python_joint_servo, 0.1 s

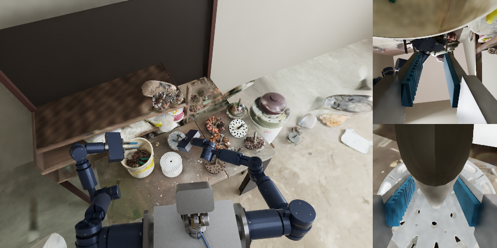R joints 163 -99 -16 43 72 -11 -160, 630 54 67, 53 66 -53, 77 -64 -2, 40. L joints -128 -83 82 -103 -68 108 -129, 494 286 249, 25 -85 -47, 97 19 16, 22. Camera -128 29 1314, 57 -4 -82, -9 -100 -2
right.servo_j([2.849, -1.728, -0.285, 0.756, 1.248, -0.196, -2.799])
right.gripper.move(0.040)
left.servo_j([-2.239, -1.443, 1.432, -1.790, -1.189, 1.882, -2.259])
left.gripper.move(0.022)

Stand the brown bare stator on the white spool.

right.servo_j([2.836, -1.683, -0.226, 0.841, 1.061, -0.244, -2.662])
right.gripper.move(0.039)
